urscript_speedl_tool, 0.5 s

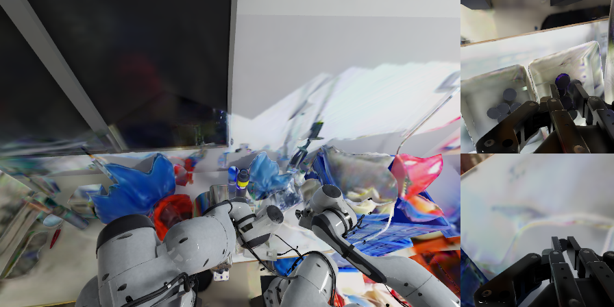R 427 973 361, 0 100 0, -93 0 38, 14. L 106 941 254, -21 98 0, -98 -21 4, 24. Camera 1065, 3 76 65, 100 -3 0

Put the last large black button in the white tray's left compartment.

speedl(in_tool([0.000, 0.000, 0.000, 0.00, 0.00, 0.00]), a=5) # right
rq_move(254) # right
speedl(in_tool([0.001, 0.008, -0.053, 0.00, -0.01, 0.01]), a=5) # left
rq_move(176) # left
